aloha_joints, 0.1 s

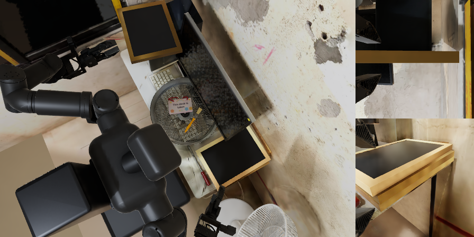R joints 49 -52 1 -112 -117 11 8, 271 -251 66, 67 52 -52, -42 -31 -85, 97. L joints 98 28 52 -108 139 32 -57, 126 550 357, 100 0 0, 0 0 100, 55. Camera 107 -108 1475, 10 20 -98, 89 -46 0
[1.712, 0.483, 0.908, -1.889, 2.422, 0.560, -0.993, 0.51, 0.861, -0.905, 0.024, -1.950, -2.043, 0.187, 0.147, 0.90]

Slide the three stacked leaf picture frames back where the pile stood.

[1.712, 0.483, 0.908, -1.889, 2.422, 0.560, -0.993, 0.52, 1.087, -0.949, -0.165, -2.073, -2.089, 0.174, 0.161, 0.90]
